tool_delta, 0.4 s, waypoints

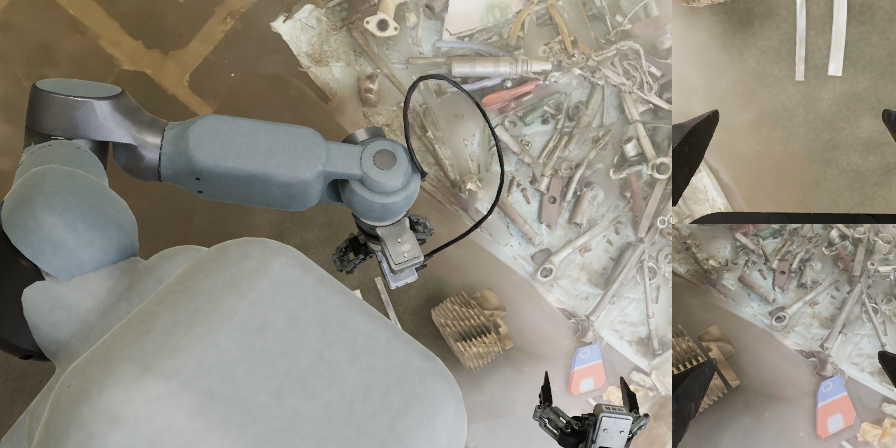R 342 1175 -18, 8 63 77, 100 -3 -8, 101. L 72 1234 149, 8 98 -19, -93 0 -38, 100. Camera 1373, 0 99 16, 100 0 0

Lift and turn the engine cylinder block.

R463416533542488464500 L500501497500500500501
